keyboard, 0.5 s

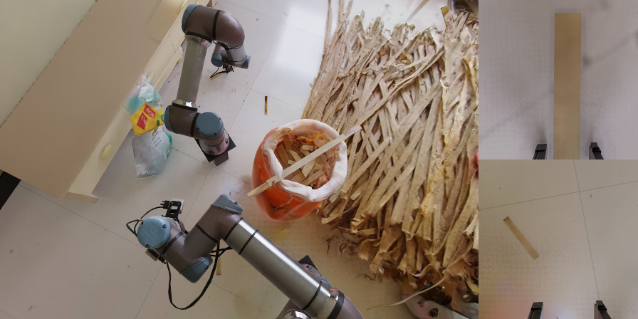R -208 918 -19, 0 100 0, -81 0 58, 46. L -92 1474 1040, 0 100 0, -51 0 86, 39. Camera 1490, 0 97 26, 100 0 0

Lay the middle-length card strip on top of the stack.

L> f2 s1 x7
